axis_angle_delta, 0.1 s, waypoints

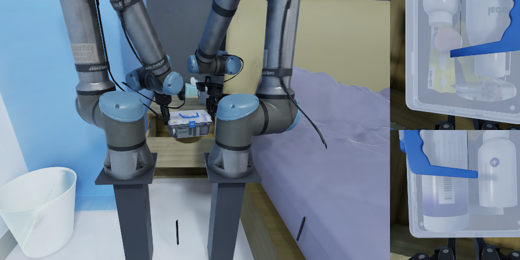R 420 -152 20, -6 12 -99, 97 24 -3, 23. L 369 76 15, 29 -3 -96, -93 -25 -28, 24. Camera -563 -1 375, 91 -7 -40, -6 -100 3

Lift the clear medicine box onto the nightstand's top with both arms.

right position: 1.9 0.7 5.5; rotation: 0.13 0.00 0.99 3.6; gripper: 2.4
left position: 0.8 -0.4 5.6; rotation: -0.15 -0.12 0.98 3.7; gripper: 2.4
